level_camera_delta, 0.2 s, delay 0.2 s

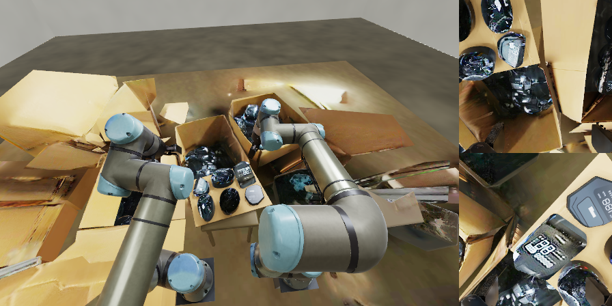R 107 704 630, -12 98 14, -47 6 -88, 88. L -274 543 476, -4 87 48, -100 0 -8, 87. Camera 1306, -2 75 66, 100 3 0

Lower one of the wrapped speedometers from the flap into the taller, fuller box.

R342617482491435485500 L500500500500500500501
